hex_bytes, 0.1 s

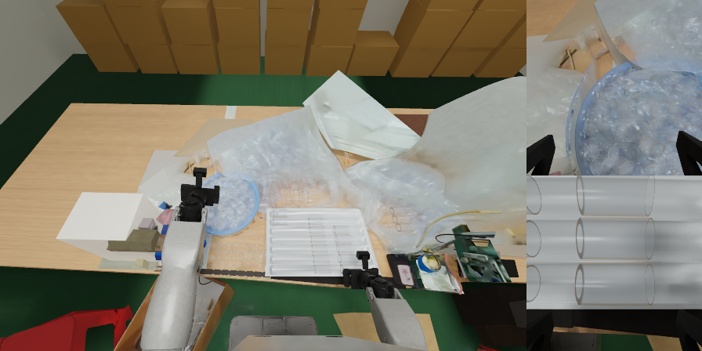R 384 970 167, 0 90 44, 100 0 0, 89. L -234 724 432, -9 63 77, 99 15 0, 89. Base. Camera 1064, 0 83 56, 100 0 0

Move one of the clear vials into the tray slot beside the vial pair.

7C380D8257FD7E180603180080080080080080002A800800800
